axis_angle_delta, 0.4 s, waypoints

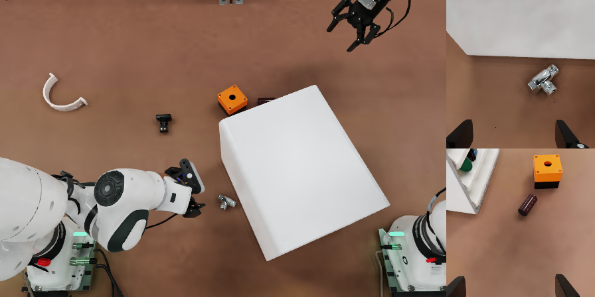R 576 -322 207, -31 48 -82, 84 55 0, 89. L 125 117 102, 20 -40 -90, -90 -43 -1, 83. Camera -112 18 1019, 38 2 -93, 0 -100 -2

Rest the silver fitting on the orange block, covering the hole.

right position: 0.0 0.0 0.0; gripper: 8.9
left position: -1.6 -2.8 -0.8; rotation: -0.11 0.41 -0.91 1.5; gripper: 8.3
